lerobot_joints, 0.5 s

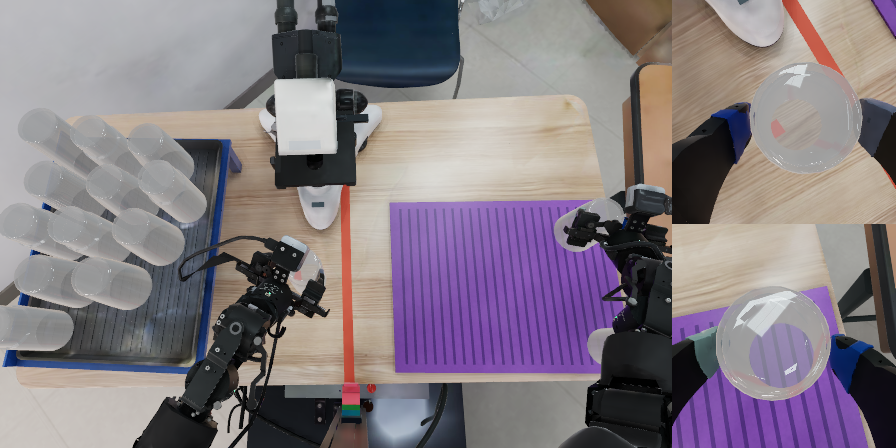R joints 30 45 -15 32 45 19 -13, 375 -454 109, 68 -15 -71, -22 -98 0, 67. L joints 1 -25 26 107 -21 3 45, 290 78 127, 60 -32 -73, -47 -88 0, 60. Camera 141 -13 868, 29 4 -96, 0 -100 -5
{"right_j1.pos": 30.2, "right_j2.pos": 44.7, "right_j3.pos": -14.8, "right_j4.pos": 31.5, "right_j5.pos": 45.0, "right_j6.pos": 18.6, "right_j7.pos": -12.9, "right_grip.pos": 67, "left_j1.pos": 1.4, "left_j2.pos": -24.9, "left_j3.pos": 25.5, "left_j4.pos": 106.9, "left_j5.pos": -20.5, "left_j6.pos": 2.8, "left_j7.pos": 45.0, "left_grip.pos": 60}

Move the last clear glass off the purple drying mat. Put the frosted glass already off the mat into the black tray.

{"right_j1.pos": 13.6, "right_j2.pos": 48.6, "right_j3.pos": -14.6, "right_j4.pos": 65.7, "right_j5.pos": 48.4, "right_j6.pos": 18.2, "right_j7.pos": -19.5, "right_grip.pos": 51, "left_j1.pos": 9.0, "left_j2.pos": -47.5, "left_j3.pos": 0.7, "left_j4.pos": 126.3, "left_j5.pos": -49.4, "left_j6.pos": -9.6, "left_j7.pos": 56.0, "left_grip.pos": 45}
